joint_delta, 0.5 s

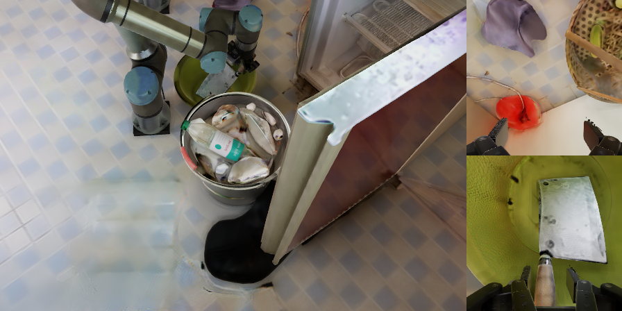R joints 83 -101 132 -116 -80 -51, 351 -176 125, -7 18 -98, -68 71 18, 45. L joints 73 -126 111 -105 -83 -15, 377 366 443, 50 -1 -87, -1 100 -2, 87. Camera 248 -1149 1339, 3 44 -90, 100 -7 0

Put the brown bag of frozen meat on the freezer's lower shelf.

R381406394710500363499
